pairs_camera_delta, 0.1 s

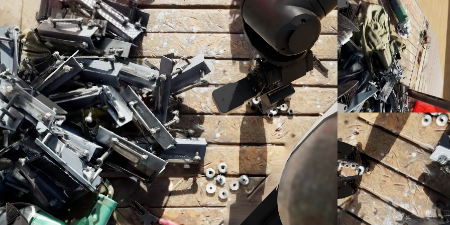R 200 -31 1030, 0 20 98, -45 -88 18, 20. L -326 173 801, -29 -62 73, 93 -37 6, 92. Camera 1018, 0 -20 -98

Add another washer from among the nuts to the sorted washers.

R: position x=+0 y=-5 z=-24 rotation rx=-0.2 ry=-0.1 rz=+0.1 grip=-11
